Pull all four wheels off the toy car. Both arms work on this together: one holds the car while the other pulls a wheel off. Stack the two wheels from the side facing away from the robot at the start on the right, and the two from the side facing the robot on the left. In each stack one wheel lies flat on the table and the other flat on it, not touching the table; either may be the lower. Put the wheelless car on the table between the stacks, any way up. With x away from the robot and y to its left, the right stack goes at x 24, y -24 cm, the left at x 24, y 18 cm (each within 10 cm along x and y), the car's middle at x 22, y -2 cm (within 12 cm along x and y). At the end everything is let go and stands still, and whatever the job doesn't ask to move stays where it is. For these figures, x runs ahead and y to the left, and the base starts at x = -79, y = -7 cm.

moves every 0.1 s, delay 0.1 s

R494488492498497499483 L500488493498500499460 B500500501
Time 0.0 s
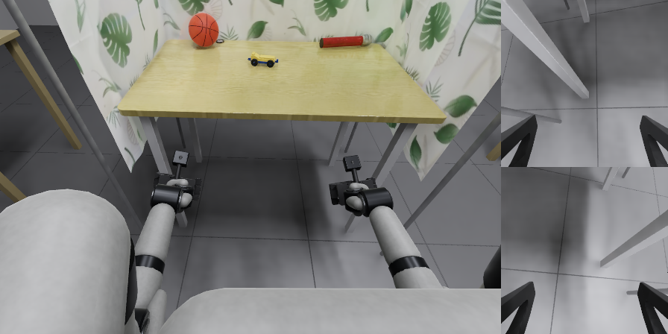C546 R582661382513568572598479502089e574605266 L443658384488565575598521498089e454605266

R490477484496494498483 L500476486497499498460
R483464476494490497491 L501462479496499496472
R481463468492489496500 L499457473494499495492
R478460466491487496500 L500455471493499495500
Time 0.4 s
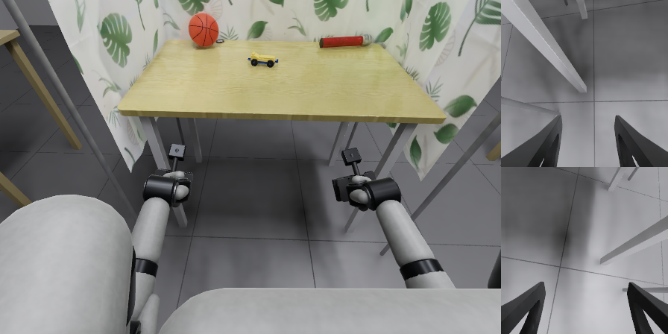C546 R577649377509571570596476512071e579605262 L444646378489569571598518497045e452606262

R479460466491487496500 L501454471493499495500
R479460470491487496500 L502453473494499495500
R476461475491487496500 L503451476494499495500
R473463486491485495500 L506449481494499495500
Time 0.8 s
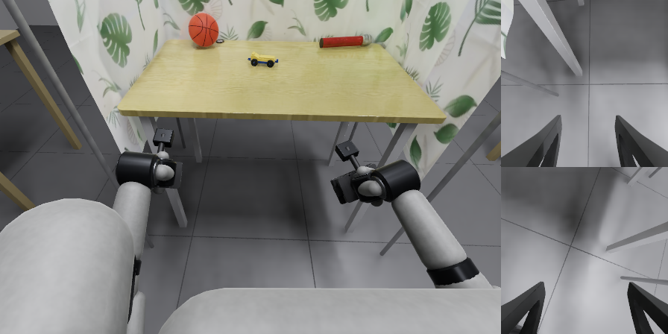C546 R568634363501580560591475532071e588600260 L444628366492577563599512498046e448605260

R470463495492484494500 L505445487498502495500
R483477500496490496500 L500462491497499499500
R489482501496494498500 L496472494498499501500
R497491499497497498500 L503484495496499499500
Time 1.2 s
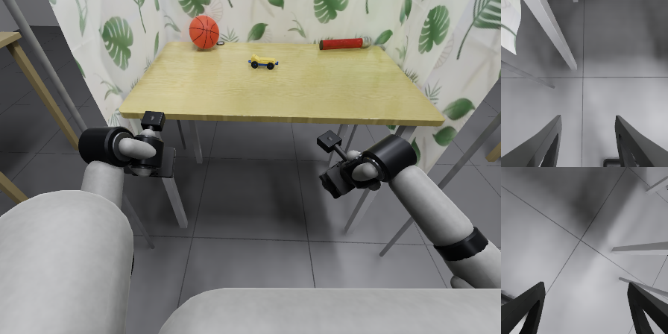C546 R558624360496585553583474550071e595590267 L445613361496579561600506498046e444599262

R490487499496494498500e506457508 L502480494495498499500
R490481501496493497500e507452514 L502477493498500498500
R493483501497495498500 L501480494497498499500
R493480504499496498500 L502479494496499499500
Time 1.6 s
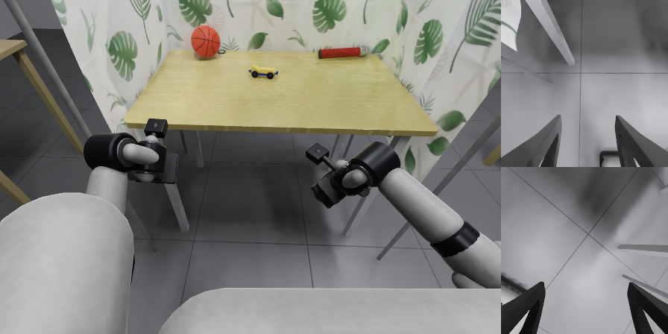C545 R552632360493588546578476558071e595587272 L445617360498581558600505498046e443600262

R482477500494491496500 L500471494499500498500
R484479501495492497500 L501477494496499499500
R482468508496490496500e498444527 L500476494498500499500
R490479504497494497500e498452518 L500480495496498500500
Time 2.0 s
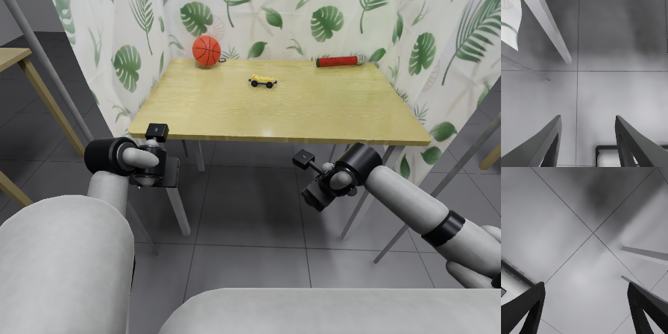C546 R548638360492592539570477568071e597583278 L448620358499582557600502499046e447602260

R481473502494490497500 L501479495496498500500
R476467504492487495500 L500475495497498500500
R466461504491484495500 L499471495497499499500
R467455510493484495500 L499470494497499499500
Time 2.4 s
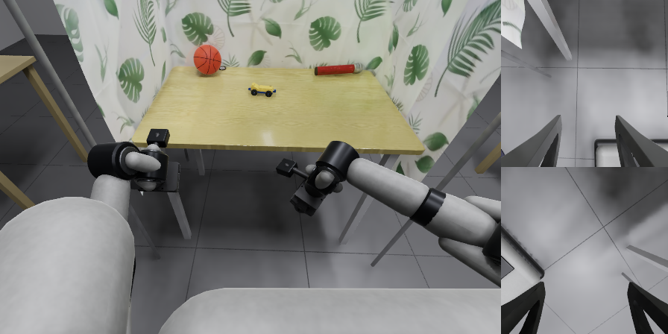C546 R539645356492596526557483581071e593576286 L448625355499584555600502499046e447604258

R468458507492484494500 L499470495499500499500
R480471505495490497500 L499480495497498500500
R478469507496490497500 L500478496497498500500
R476470502492487495500 L499475495497499500500
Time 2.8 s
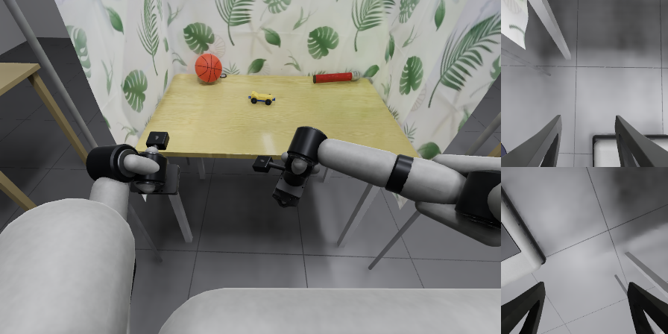C545 R521640361494599515540489591071e576561300 L442623357501585553600500498046e440601260

R466465501490484495500 L499472495
R465460508494486497500 L500475495
R473466506495488497500 L500478495497499499500
R486481501497493498500 L499486496
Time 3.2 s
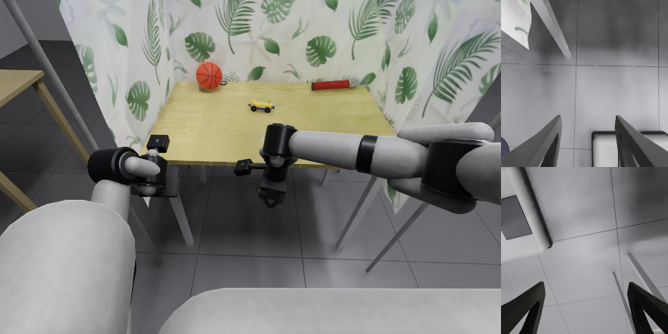C546 R518642359498600502521498598071e572557305 L450627354501585552600500499046e449604258

R497490500 L499493498
R503497500 L500498498
R504500500
R504500500
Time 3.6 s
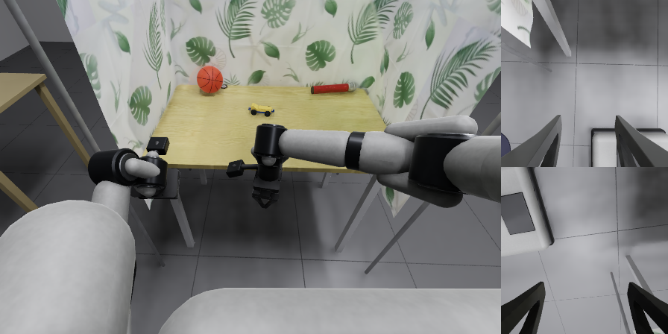C546 R517647355499600500517500599071e570559302 L452632350501586551600500499046e451608254

R503500500
R503500500
R502500500
hold
hold
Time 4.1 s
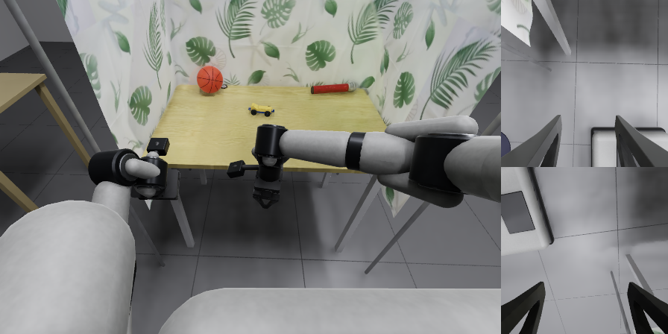C546 R518647355499600500517500598071e571559303 L452633349501586551600500499046e452608254

hold
hold
hold
R500498500
R500498500
hold
hold
hold
hold
R499498500
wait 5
B505500500
B510500500
B515500500
B518500500
B520500500
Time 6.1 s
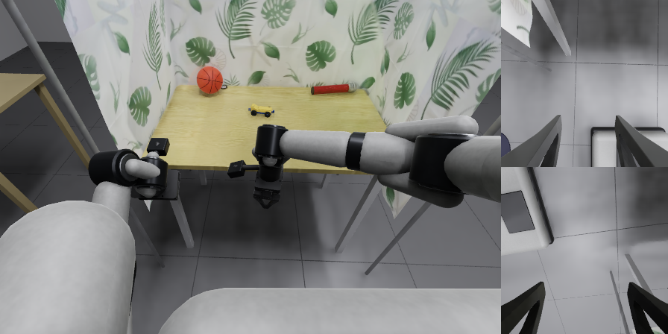C545 R515642361499600500516500599071e567554310 L448628355500586551600500501046e449603259

B520500500
B520500500
B520500500
B520500500
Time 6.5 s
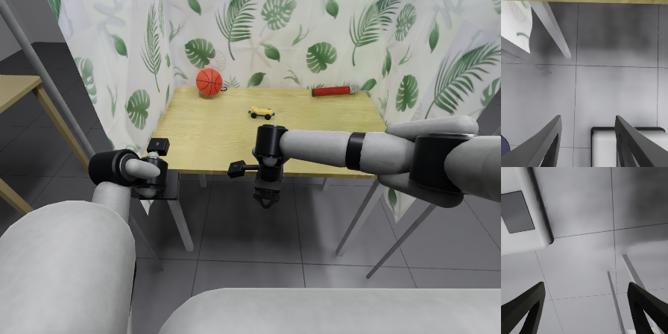C546 R511644360499600500517500599071e564556307 L445629354500586550600500500046e445605258

B519500500
B519500500
B519500500
B519500500
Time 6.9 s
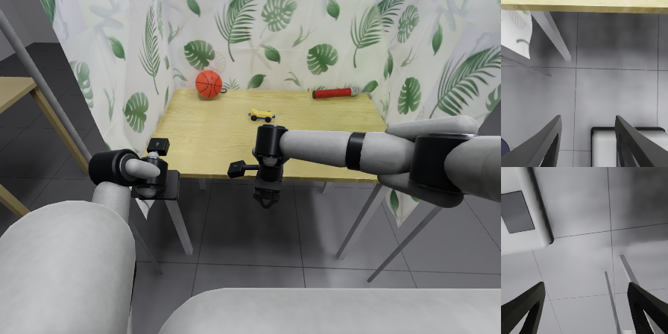C546 R515641357499600500518500598071e567553305 L448626352501586550600500499046e447602256

B520500500
B520500500
B520500500
B520500500
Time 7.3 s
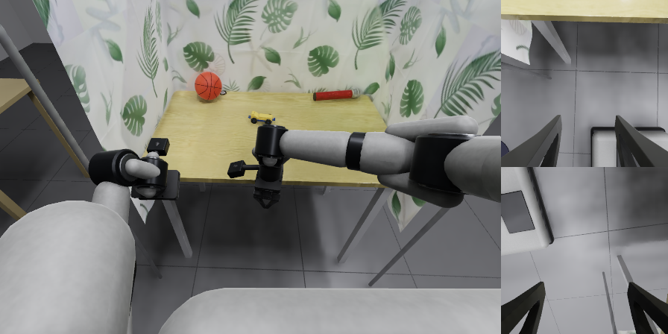C546 R513644361499600500517500598071e566556308 L447630355501586550600500500046e447605259

B520500500
B519500500
B519500500
B519500500
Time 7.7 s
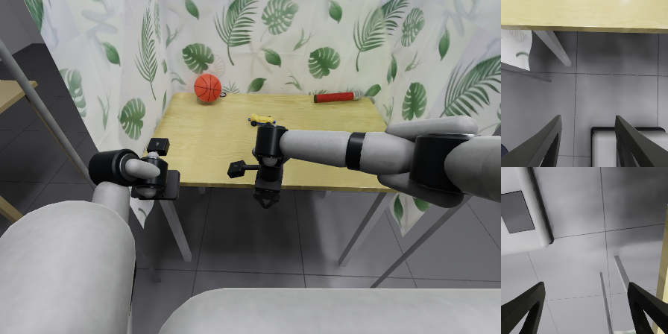C546 R513640360499600500516500599071e565552308 L446626354500586550600500500046e447601258

B520500500
B520500500
B520500500
B520500500
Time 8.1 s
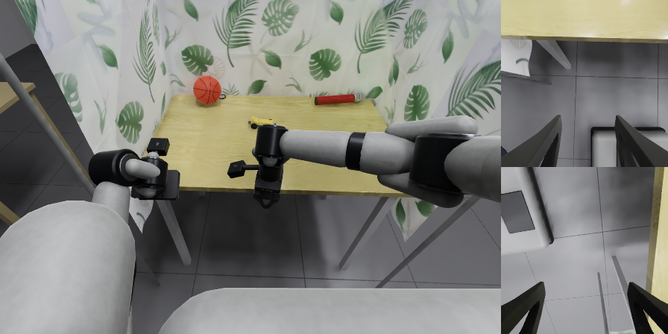C545 R511642363499600500517500599071e564554311 L445628357500586550600500500046e445603261

B519500500
B519500500
B519500500
B520500500
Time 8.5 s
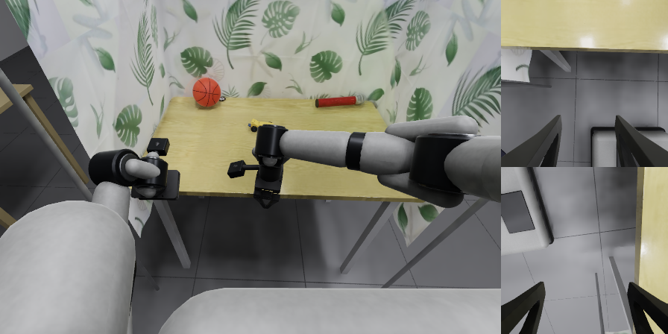C547 R512646358499600500518500598071e564558305 L446632353501586550600500499046e444607257

B520500500
B520500500
B520500500
B519500500
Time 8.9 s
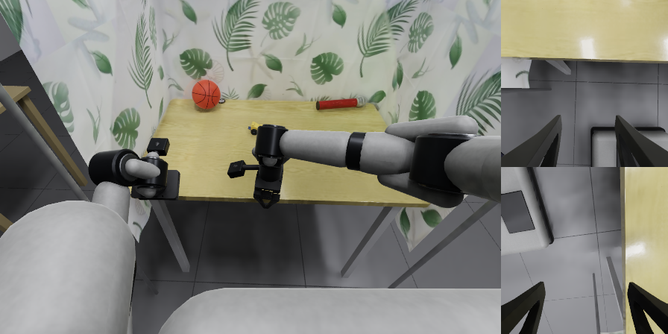C545 R514643362499600500517500599071e567555309 L448628356500586550600500500046e448604260

B519500500
B519500500
B520500501
B520500500
